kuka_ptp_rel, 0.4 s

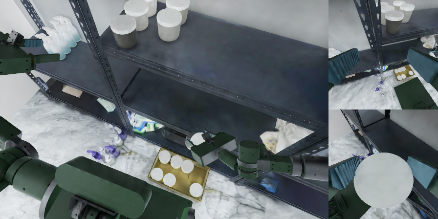R joints 21 57 -19 -136 51 49 75, 357 -145 813, 47 54 -70, 74 -67 -2, 85. L joints -59 24 -19 -127 -114 93 -54, 329 386 1154, 78 -28 -56, -34 -94 0, 86. Camera 37 -109 1578, 46 17 -87, 34 -94 0

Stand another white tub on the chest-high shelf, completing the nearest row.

R: PTP_REL {A1 14.53, A2 2.37, A3 8.56, A4 2.67, A5 22.00, A6 4.28, A7 -0.91}
R: GRIP(44.2)
